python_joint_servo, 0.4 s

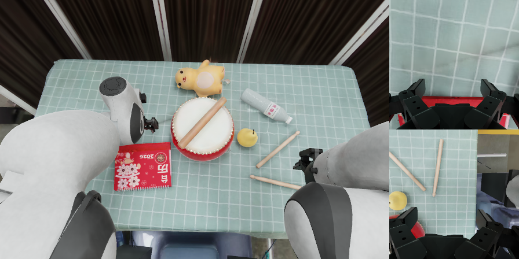R joints 0 -40 0 -154 -1 113 46, 328 -252 306, -3 -1 -100, -100 1 3, 85. L joints -28 26 23 -130 -21 152 -42, 527 231 40, -1 0 -100, 16 -99 -1, 84. Camera 248 -5 844, 35 3 -93, 9 -100 0
right.servo_j([0.005, -0.692, -0.002, -2.684, -0.015, 1.969, 0.805])
right.gripper.move(0.085)
left.servo_j([-0.482, 0.450, 0.408, -2.276, -0.370, 2.656, -0.726])
left.gripper.move(0.084)

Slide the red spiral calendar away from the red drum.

left.servo_j([-0.451, 0.503, 0.355, -2.279, -0.416, 2.723, -0.685])
left.gripper.move(0.085)
